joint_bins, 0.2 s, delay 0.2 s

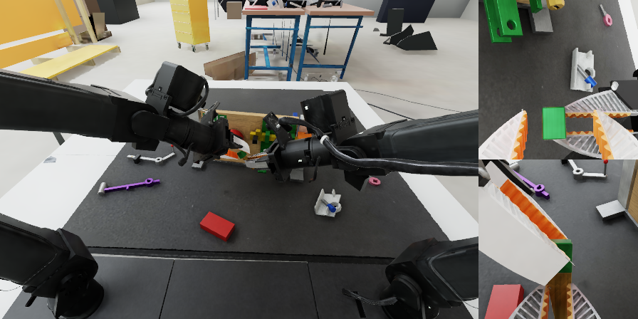R joints 38 71 32 5 -28 -11, 247 -24 170, 36 80 -48, 89 -45 -10, 12. L joints -38 74 44 -9 20 -40, 255 6 189, 34 -73 -59, -30 -68 67, 36. Camera -123 -2 487, 76 2 -65, 2 -100 0

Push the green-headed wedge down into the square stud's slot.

128 128 128 128 128 128 0 129 128 128 127 129 128 0
